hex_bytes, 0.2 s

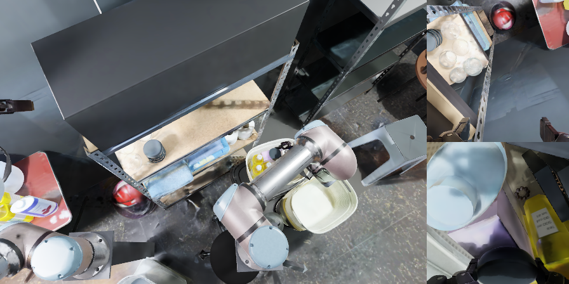R 381 1562 524, -62 77 16, -25 0 -97, 72. L -524 621 340, -3 87 49, -100 0 -5, 88. Camera 1057, 0 93 36, 100 0 0

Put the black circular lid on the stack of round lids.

7AC80379C800800800A31800800800800800800000
